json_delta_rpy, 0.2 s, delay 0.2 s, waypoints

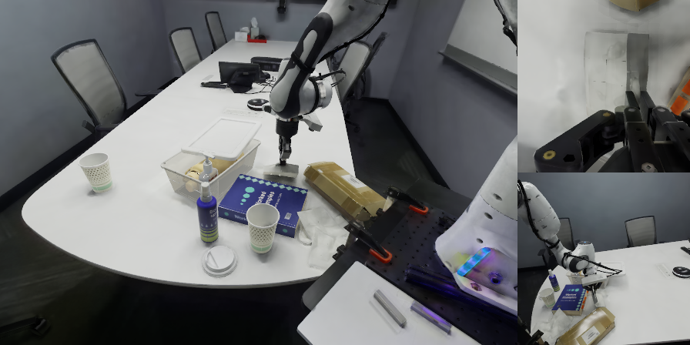R 572 -100 87, 0 0 -100, -74 67 0, 9. Camera 70 553 601, 56 -60 -57, -70 -71 5

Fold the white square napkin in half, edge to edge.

{"arm": {"position": {"x": -3.6, "y": 4.6, "z": -24.3}, "rotation": {"roll": 0.2, "pitch": 0.0, "yaw": -0.4}, "grip": 0.00}}
